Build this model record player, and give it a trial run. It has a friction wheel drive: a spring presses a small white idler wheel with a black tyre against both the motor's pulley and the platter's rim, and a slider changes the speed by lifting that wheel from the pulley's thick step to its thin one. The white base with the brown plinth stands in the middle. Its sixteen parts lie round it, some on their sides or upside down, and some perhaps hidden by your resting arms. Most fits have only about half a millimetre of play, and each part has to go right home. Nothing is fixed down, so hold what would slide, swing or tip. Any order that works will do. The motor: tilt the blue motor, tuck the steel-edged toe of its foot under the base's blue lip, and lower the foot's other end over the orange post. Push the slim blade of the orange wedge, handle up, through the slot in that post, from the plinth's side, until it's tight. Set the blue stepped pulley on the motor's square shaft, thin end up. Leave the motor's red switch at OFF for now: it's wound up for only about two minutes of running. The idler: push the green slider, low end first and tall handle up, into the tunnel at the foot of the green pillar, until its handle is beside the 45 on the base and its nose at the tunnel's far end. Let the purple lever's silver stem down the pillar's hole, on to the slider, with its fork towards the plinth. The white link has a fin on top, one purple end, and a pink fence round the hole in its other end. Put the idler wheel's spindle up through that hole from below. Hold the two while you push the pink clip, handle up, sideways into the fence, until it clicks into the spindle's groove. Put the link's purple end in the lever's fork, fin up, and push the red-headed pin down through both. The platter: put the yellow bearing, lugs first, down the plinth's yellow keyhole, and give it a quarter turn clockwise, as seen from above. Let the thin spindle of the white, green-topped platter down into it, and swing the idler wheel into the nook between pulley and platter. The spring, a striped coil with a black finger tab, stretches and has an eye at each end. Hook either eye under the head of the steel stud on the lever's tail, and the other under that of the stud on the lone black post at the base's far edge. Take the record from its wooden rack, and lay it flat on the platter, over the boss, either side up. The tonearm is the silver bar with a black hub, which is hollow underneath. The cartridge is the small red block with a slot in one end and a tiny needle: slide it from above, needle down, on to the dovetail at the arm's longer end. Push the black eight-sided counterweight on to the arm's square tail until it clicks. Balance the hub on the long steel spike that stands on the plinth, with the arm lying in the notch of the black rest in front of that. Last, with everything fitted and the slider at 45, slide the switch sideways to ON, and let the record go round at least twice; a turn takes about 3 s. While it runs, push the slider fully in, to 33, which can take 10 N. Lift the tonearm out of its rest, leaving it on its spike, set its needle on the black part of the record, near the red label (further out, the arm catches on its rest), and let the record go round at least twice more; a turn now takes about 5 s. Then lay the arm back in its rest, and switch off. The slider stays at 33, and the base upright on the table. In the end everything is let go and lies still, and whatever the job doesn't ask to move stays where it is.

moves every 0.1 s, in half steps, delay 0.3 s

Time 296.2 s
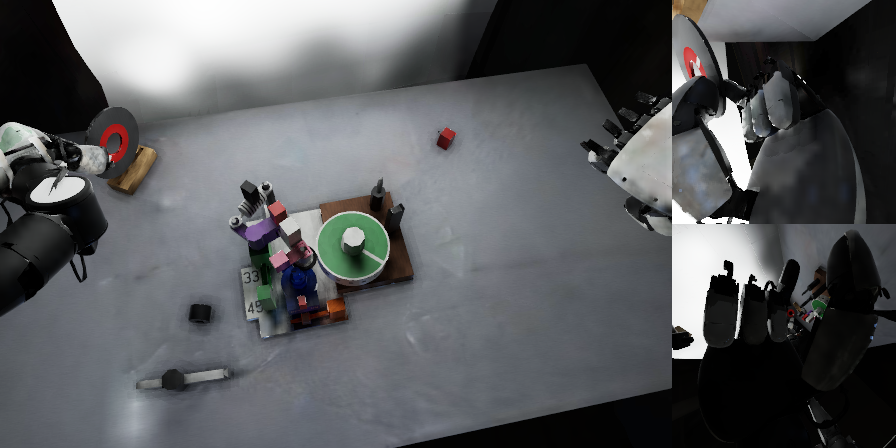C565 R582605314478596515564526427035 L413631341531532589405505532002

L520432489512508461500
L524438487512508463500
L526440488514510464500
L531448484512512463500
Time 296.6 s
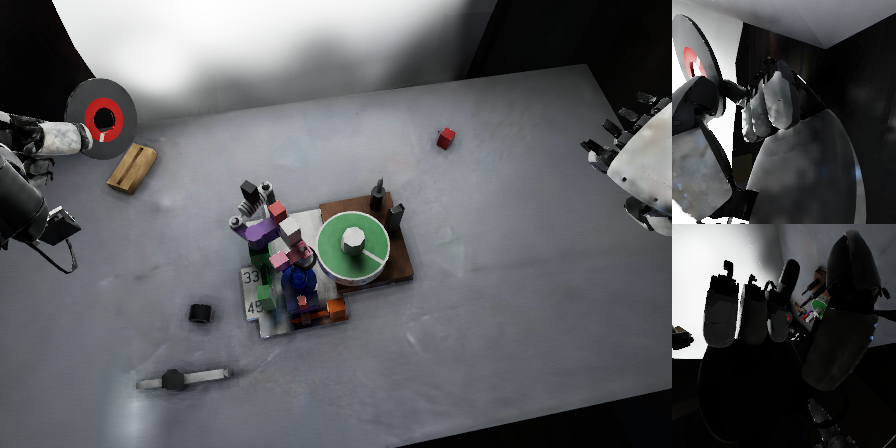C565 R582605314478596515564526427035 L415618340540517590410527535002

L535452483512512463500
L537456481511512465500
L540462480511514465500
L544464478511514465500
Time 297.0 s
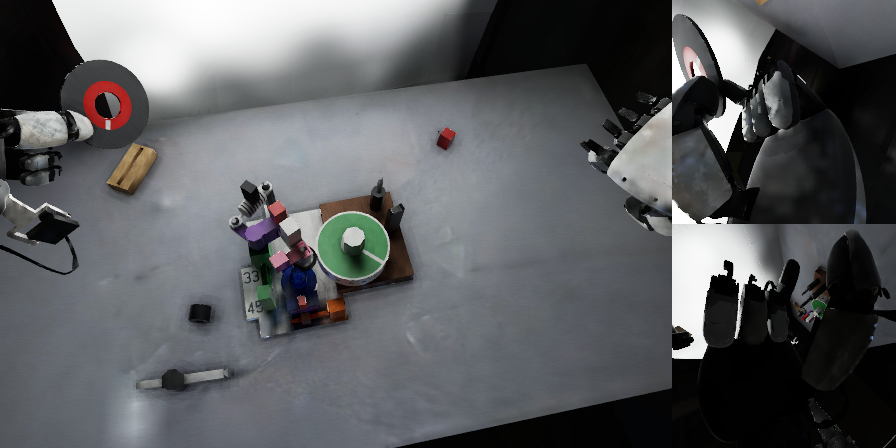C565 R582605314478596515564526427035 L421610337548502588421544542002

L544468478511514467500
L548474475509514467500
L550478475509512465500
L555482474509512465500
